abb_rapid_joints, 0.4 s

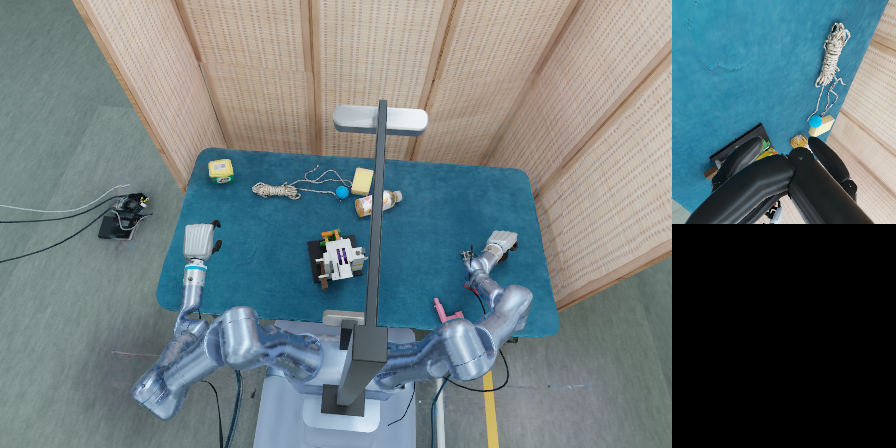R joints 33 -96 40 -51 -16 46 -88, 456 -525 36, 1 1 -100, 93 -37 0, 88, tips -41 83 131, -51 153 137, -52 87 95, -55 85 65, -70 83 53. L joints 26 -94 -60 -90 -54 -46 181, 352 422 218, 54 -47 -70, 81 8 57, 39, tips 23 97 120, 45 125 139, 38 76 82, 48 74 63, 62 70 51. Camera -155 32 1297, 47 2 -88, 8 -100 2
T_ROB_R: MoveAbsJ [32.5,-96.0,40.1,-51.2,-16.3,46.1,-88.5], vmax, fine, tool0;
T_ROB_R: g_MoveTo 87.9;
T_ROB_R: Set_thumb [-41.2,82.6,130.9];
T_ROB_R: Set_index [-51.0,153.3,136.6];
T_ROB_R: Set_middle [-52.5,86.9,95.1];
T_ROB_R: Set_ring [-55.1,84.7,64.8];
T_ROB_R: Set_little [-70.4,82.8,53.1];
T_ROB_L: MoveAbsJ [25.8,-94.1,-59.7,-90.2,-53.8,-46.1,180.8], vmax, fine, tool0;
T_ROB_L: g_MoveTo 38.8;
T_ROB_L: Set_thumb [23.1,97.2,119.8];
T_ROB_L: Set_index [44.8,124.7,139.4];
T_ROB_L: Set_middle [38.2,76.0,82.4];
T_ROB_L: Set_ring [48.3,74.5,63.3];
T_ROB_L: Set_little [62.4,70.0,51.2];

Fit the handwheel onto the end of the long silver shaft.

T_ROB_R: MoveAbsJ [33.4,-96.7,40.1,-51.4,-15.7,47.2,-89.0], vmax, fine, tool0;
T_ROB_R: g_MoveTo 93.9;
T_ROB_R: Set_thumb [-41.1,82.9,130.6];
T_ROB_R: Set_index [-51.1,152.8,136.7];
T_ROB_L: g_MoveTo 43.7;
T_ROB_L: Set_thumb [22.9,97.5,119.3];
T_ROB_L: Set_index [44.7,124.1,139.3];
T_ROB_L: Set_little [62.3,70.0,51.1];
